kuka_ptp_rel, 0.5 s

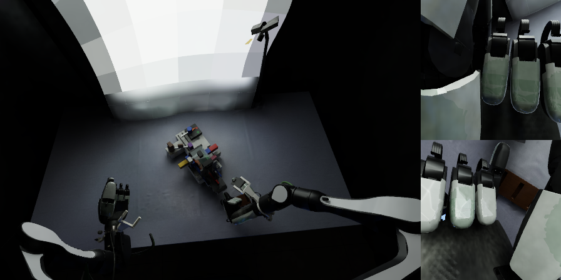R joints -42 -54 48 -126 33 -78, 356 -90 88, 69 -8 -72, 57 -56 60, 48, tips 50 112 67, 57 42 74, 21 75 0, 32 74 -16, 44 72 -32. L joints 81 -57 42 -58 -91 -74, 378 296 241, 58 22 78, 76 19 -62, 10, tips 37 -90 65, 38 -58 71, 15 -76 5, 31 -74 -7, 46 -73 -20. Camera 135 9 953, 45 -5 -89, -11 -99 0

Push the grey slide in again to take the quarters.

R: PTP_REL {A1 0.11, A2 -0.05, A3 0.13, A4 -0.10, A5 0.00, A6 0.00}
R: GRIP(54.7)
L: PTP_REL {A1 6.94, A2 -8.80, A3 15.07, A4 1.57, A5 -3.53, A6 -0.14}
L: GRIP(16.0)
